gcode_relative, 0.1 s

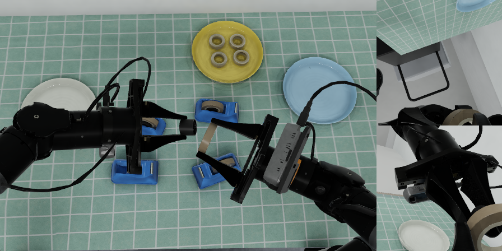R 190 -60 285, 43 90 4, 85 -42 32, 51. L 217 -3 275, 10 -92 -38, 93 -5 37, 25. Camera -1 0 858, 35 -3 -93, -3 -100 3

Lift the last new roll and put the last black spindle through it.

T1 G91 G1 X0.6 Y1.9 Z-0.4 A0.0 B0.1 C-0.1 S43.9
T2 G91 G1 X0.0 Y0.0 Z0.0 A0.0 B0.0 C0.0 S21.2
